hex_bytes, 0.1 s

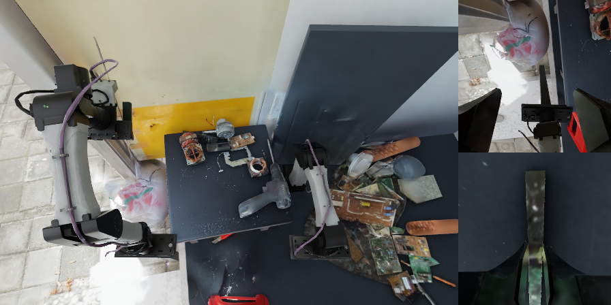R 312 1230 426, 19 90 38, 58 21 -79, 17. L -322 601 364, -2 89 46, 100 1 1, 87. Camera 1255, 2 89 46, 100 -2 0

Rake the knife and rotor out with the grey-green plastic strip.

7E87D98048317E3780FFF800800800800800800000
